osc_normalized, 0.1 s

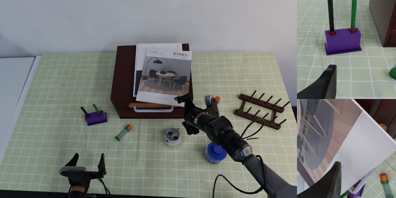R 344 -59 223, 57 43 -70, -64 -30 -71, 100. L 169 300 146, 95 3 -30, 3 -100 0, 100. Camera 3 -11 945, 47 10 -88, 7 -99 -8

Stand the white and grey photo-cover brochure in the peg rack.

[-0.005, 0.005, -0.005, 0.070, -0.082, -0.030, -1.00, 0.000, 0.000, 0.000, 0.000, 0.000, 0.000, -1.00]
